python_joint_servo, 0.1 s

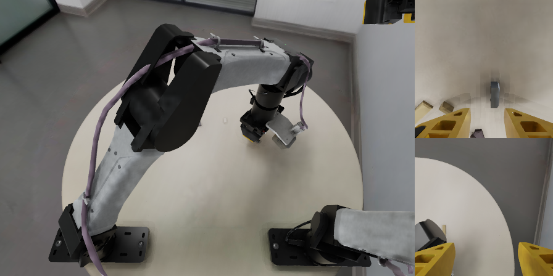R joints -16 76 95 -70 -7 -12, 314 -300 333, 63 -5 -78, -4 -100 4, 52. L joints -52 137 113 -66 -1 79, 286 -130 25, 1 1 -100, -76 65 0, 26. Camera -45 -5 527, 53 2 -85, 1 -100 -1
right.servo_j([-0.278, 1.330, 1.653, -1.221, -0.114, -0.210])
right.gripper.move(0.052)
left.servo_j([-0.911, 2.383, 1.964, -1.155, -0.010, 1.378])
left.gripper.move(0.026)

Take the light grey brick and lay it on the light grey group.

right.gripper.move(0.051)
left.servo_j([-0.913, 2.392, 1.932, -1.133, 0.006, 1.376])
left.gripper.move(0.027)
